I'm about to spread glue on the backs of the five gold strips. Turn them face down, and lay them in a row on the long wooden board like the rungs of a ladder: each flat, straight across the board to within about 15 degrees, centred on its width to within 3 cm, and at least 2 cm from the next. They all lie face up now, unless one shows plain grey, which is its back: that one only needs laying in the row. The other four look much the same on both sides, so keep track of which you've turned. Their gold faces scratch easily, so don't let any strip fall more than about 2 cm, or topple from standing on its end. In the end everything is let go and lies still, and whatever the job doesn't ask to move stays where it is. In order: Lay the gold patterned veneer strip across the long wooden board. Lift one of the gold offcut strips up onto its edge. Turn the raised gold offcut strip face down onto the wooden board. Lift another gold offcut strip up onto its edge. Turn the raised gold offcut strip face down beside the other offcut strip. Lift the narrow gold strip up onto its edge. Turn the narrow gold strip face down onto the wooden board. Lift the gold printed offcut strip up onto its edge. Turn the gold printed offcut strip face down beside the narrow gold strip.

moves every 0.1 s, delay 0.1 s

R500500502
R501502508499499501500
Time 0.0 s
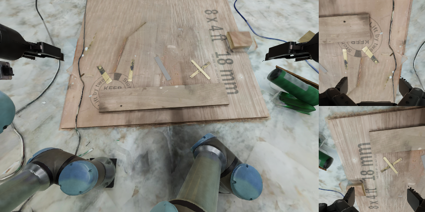C569 R593590323503588548400501503087 L408594328498589545400497502088

R501504518497497502500
R501506529495496502500
R499510540494495503500
R495517551493494503500
R489525560492492503500
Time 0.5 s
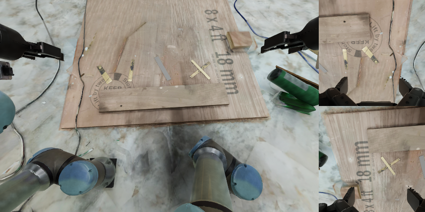C569 R593593335497591542400498498087 L408594328498589545400497502088

R480534569491491502500
R470543575490491501500
R458554579489491501500
R445565579489490500500
R432576575489490499500
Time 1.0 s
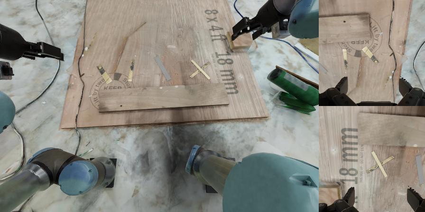C569 R580612368490596527401494484087 L408594328498589545400497502088

R420585568490490497500
R412591558490490496500
R406595547491490495500
R405596534492491495500
R407595521493492495500
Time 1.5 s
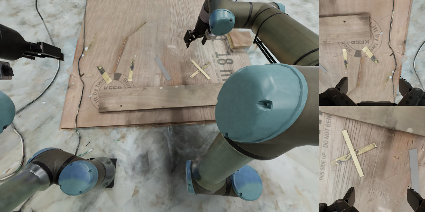C569 R542653395492599509405495470087 L408594328498589545400497502088

R414589510494492495500
R424580502495493495500
R438566497497494495500
R454550495498496497500
R472530496499497498500
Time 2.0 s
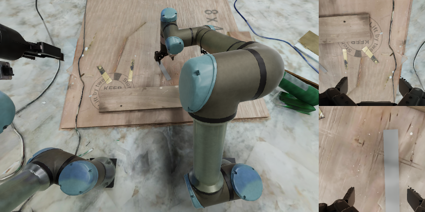C569 R507689398499600500409499459087 L408594328498589545400497502088

R488513499
R497503500
hold
hold
hold
R499500501500500500461
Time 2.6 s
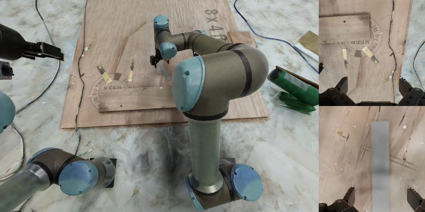C569 R502695397500600500409500458087 L408594328498589545400497502088

R498500501500500500461
R498500501500500500462
R499501500500500500479
R500502500
R500503500
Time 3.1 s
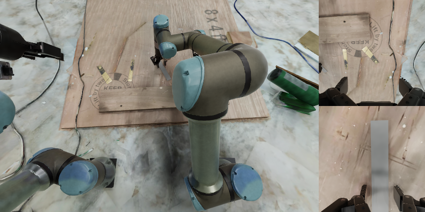C569 R502695398500600500409500458048 L408594328498589545400497502088

R500502501500500500494
R499502501500500500494
R499500501500500500489
R500500500500500500494
R500500500500500500460
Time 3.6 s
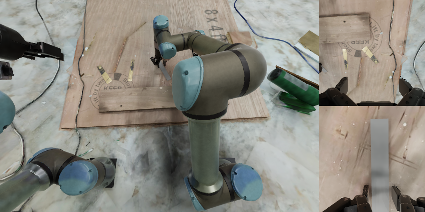C569 R502696398500600500409500458039 L408594328498589545400497502088

R500500500500500500463
R500500500500500500463
R500500500500500500471
R500495500500500500471
R500491500500500500471
R500485501
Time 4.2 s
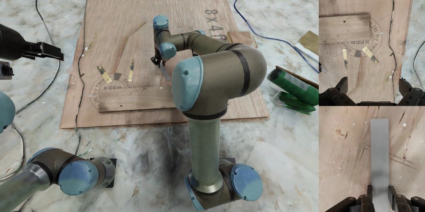C569 R502695398500600500409500458029 L408594328498589545400497502088

R500482501
R500481501
R500481500
R500481501
R500481501
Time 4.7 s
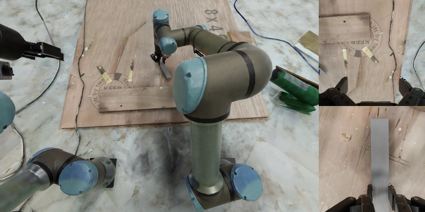C569 R502688398500600500409500458029 L408594328498589545400497502088

R500487501
R500493500
R500497500
R500498500
hold
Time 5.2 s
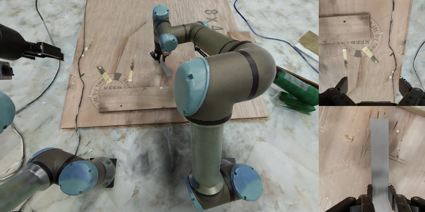C569 R502684398500600500409500458029 L408594328498589545400497502088

hold
R496498493500502500490
R488499474500506500490
R477500448500511500490
R471501423500515500490
R471502408500518500490
R476503401500518500490
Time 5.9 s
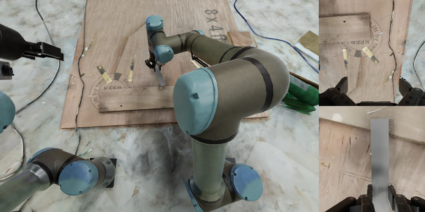C569 R494685377500600499404500472029 L408594328498589545400497502088

R483504406501517500490
R489505421501514500490
R495504448500510500490
R498502477500505500490
R499500495
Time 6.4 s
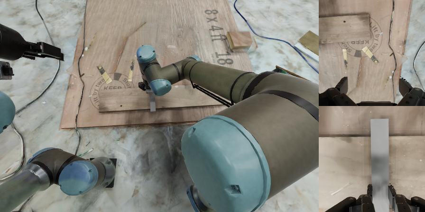C569 R487686342500600500400500494029 L408594328498589545400497502088

hold
hold
hold
R500505499
R501510499
R501511499
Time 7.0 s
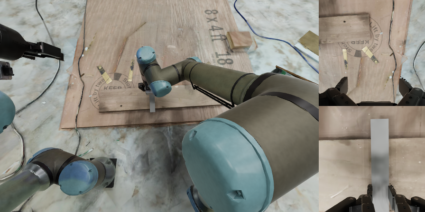C569 R487687342500600500400500494029 L408594328498589545400497502088

R501509499
R500507500
R500506500
R500504500
R500502500500500500526
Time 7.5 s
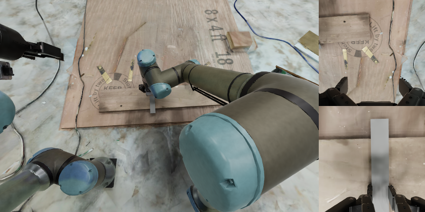C569 R487690342500600500400500494029 L408594328498589545400497502088

R501501500500500500526
R501495499499500500540
R501490499499500500538
R500484500500500500537
R500483501501499500524
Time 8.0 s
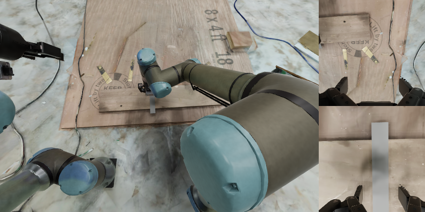C569 R488688341500600499400500495069 L408594328498589545400497502088

R500482501500500500512
R499483501
R499490501
R500496501
hold
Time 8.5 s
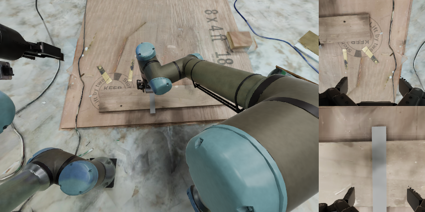C569 R487682341501600499400501494087 L408594328498589545400497502088

hold
L501502503
L502507512498498499500
L505516525496495498500
L506525539494492497500
L508535549493490497500
L506547557491489497500
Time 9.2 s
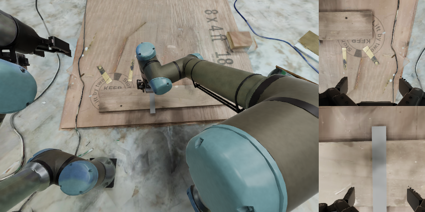C569 R488682342500600499400500495087 L410601338498591540400500495088

L505559561490487496500
L502570564489486495500
L499581563489484495500
L495590559488484496500
L491597552489484496500
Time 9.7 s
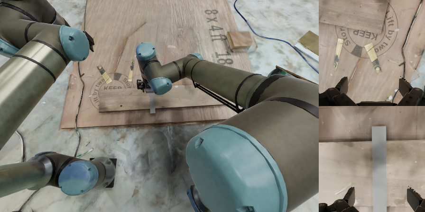C569 R488682342500600499400500495087 L411631366497597524404504473088

L488600544489484496500
L487600535490485496500
L486596526490486497500
L487587518491487497500
L488573511493489498500
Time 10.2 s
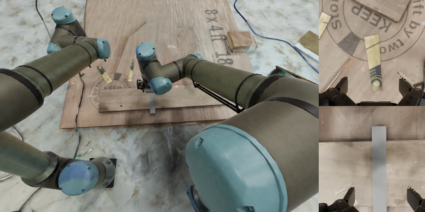C569 R488682342500600499400500495087 L406676384499600507413502451088

L491556506495492499500
L494535503497495499500
L497515501
L499503501
hold
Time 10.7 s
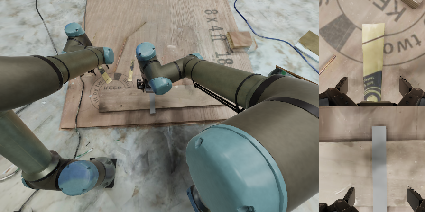C569 R488682342500600499400500495087 L403695386501600500418501442088

hold
hold
L500500500500500500464
L501500500500501501464
L501501500500501501465
L501501500500500500481
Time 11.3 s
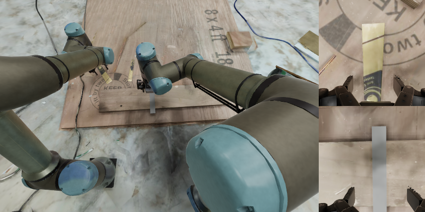C569 R488682342500600499400500495087 L403695386500600500418500442064

L501502499
L500504499
L500503500500501501494
L499502501500501501494
L500500501500501500488
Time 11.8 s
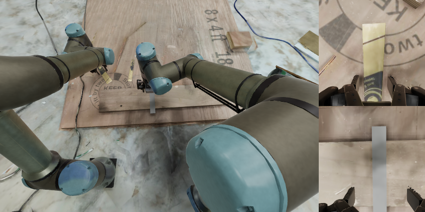C569 R488682342500600499400500495087 L403695386500600501418501442049

L501500500500500500493
R498495500501504504500 L500500500500500500460
R497492501502508508500 L500501500500500501460
R497490501502510510500 L500500501500500500460
R497492501502509509500 L500500501500500500467
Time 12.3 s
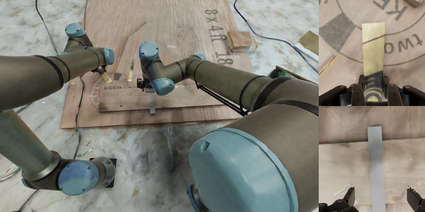C569 R487680342494600501400494500087 L403696386500600501418500442033

R497492500501508508500 L500500500500500500467
R498492501501508507500 L500501499500500500467
R499493501501507506500 L500500499
R497491501502510509500 L500495500
R495488501502513512500 L500491500
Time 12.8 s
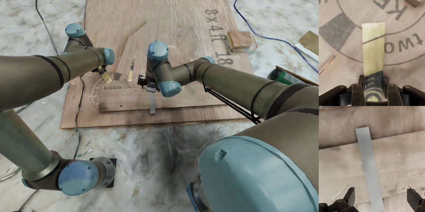C569 R486676342483598505402482513087 L403696386500600501418500442033

R493486502503515514500 L500486500
R493486503503515514500 L500485501
R495492502502509509500 L500489501
R498496501500504504500 L500495501
hold
